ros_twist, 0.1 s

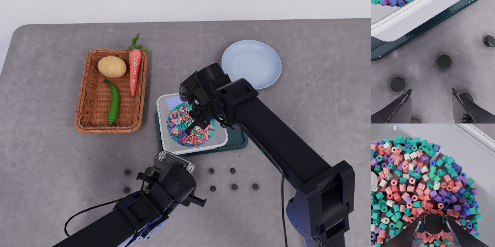R 479 -48 66, 28 27 -92, 69 -72 0, 15. L 297 19 63, 49 -25 -84, -44 -90 1, 32. Camera 143 4 774, 40 -1 -92, -4 -100 0

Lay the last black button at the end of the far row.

right_twist: {linear: {x: -0.073, y: -0.061, z: 0.089}, angular: {x: -0.01, y: 0.00, z: -0.04}}
right_gripper: {position: 0.000}
left_twist: {linear: {x: -0.051, y: 0.060, z: 0.057}, angular: {x: 0.02, y: 0.06, z: 0.17}}
left_gripper: {position: 0.038}
